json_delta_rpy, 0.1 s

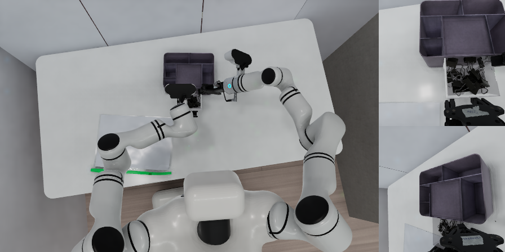R 436 -59 101, 17 62 -77, -10 -76 -64, 0. L 369 11 52, 24 -3 -97, -13 -99 0, 42. Camera 119 28 1183, 17 -2 -98, -13 -99 0

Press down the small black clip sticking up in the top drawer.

{"right": {"position": {"x": -0.3, "y": 1.2, "z": -1.2}}, "left": {"grip": 0.70}}
